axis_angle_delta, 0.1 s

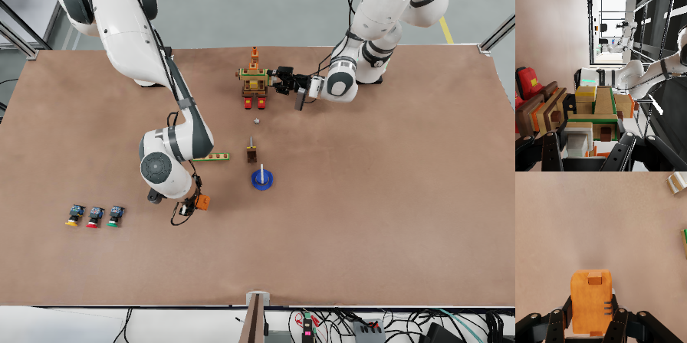R 643 -215 97, 0 -2 -100, -97 23 0, 50. L 133 53 142, -25 -97 0, 1 -1 100, 63. Camera 826 28 928, -33 -2 -94, 0 100 -2

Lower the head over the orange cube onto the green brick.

right position: 0.1 0.1 0.1; rotation: 0.20 -0.18 0.96 0.8; gripper: 1.0
left position: 0.0 0.0 0.0; rotation: 0.35 0.92 0.19 0.1; gripper: 2.3
